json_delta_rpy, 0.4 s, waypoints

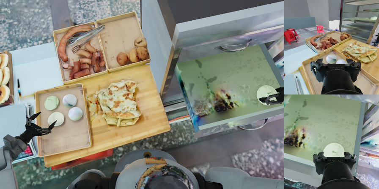R 367 -513 383, 30 16 -94, 48 -88 0, 85. L 317 541 190, 78 -40 -48, -46 -89 0, 101. Camera 91 46 1241, 31 0 -95, -1 -100 0

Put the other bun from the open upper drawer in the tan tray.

{"right": {"position": {"x": 0.2, "y": 14.9, "z": 55.4}, "rotation": {"roll": 0.1, "pitch": 0.1, "yaw": 0.5}, "grip": 0.82}, "left": {"position": {"x": 18.9, "y": -49.7, "z": 35.9}, "rotation": {"roll": -1.5, "pitch": -1.9, "yaw": -4.4}, "grip": 1.00}}
